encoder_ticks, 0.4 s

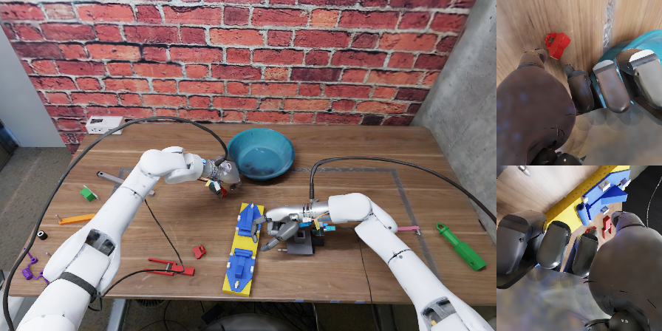R joints -30 -35 -35 -75 2 23 53, 445 -17 90, -62 60 -51, -79 -51 34, 28, tips -19 -137 247, -17 -173 247, -3 -137 150, 18 -140 143, 34 -151 127. L joints 8 25 41 -59 83 -44 -3, 666 99 44, 19 19 -96, 71 -70 1, 33, tips -46 145 238, -46 186 238, -19 146 142, 0 150 131, 19 159 122. Camera 41 8 890, 66 1 -75, 2 -100 0
1702,1650,1650,1190,2065,2307,2651,28,-19,-137,247,-17,-173,247,-3,-137,150,18,-140,143,34,-151,127,2136,2329,2514,1377,2994,1545,2008,33,-46,145,238,-46,186,238,-19,146,142,0,150,131,19,159,122

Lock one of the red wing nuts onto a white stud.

1702,1650,1651,1190,2065,2307,2651,30,-19,-137,247,-17,-172,247,-3,-137,150,18,-140,143,34,-151,127,2124,2318,2532,1422,3017,1554,2052,32,-46,145,238,-46,186,238,-19,146,142,0,150,131,19,159,122
